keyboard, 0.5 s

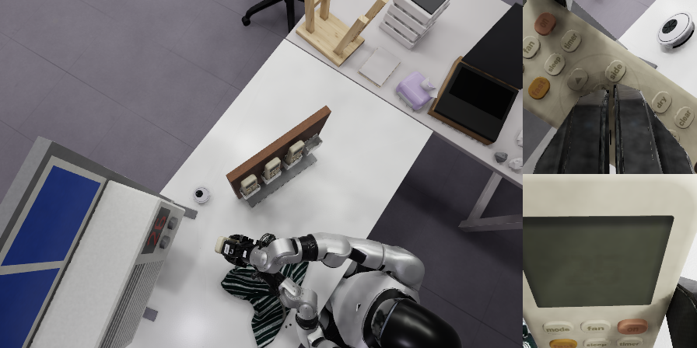R -89 885 -8, -64 75 18, 26 -1 96, 46. L -40 909 -22, -72 21 66, 59 68 43, 0. Camera 1089, 0 97 23, 100 0 0

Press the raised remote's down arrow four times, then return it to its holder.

R> d11 r16 w29 i3 e3 j4 x46 L> d9 r10 s11 e2
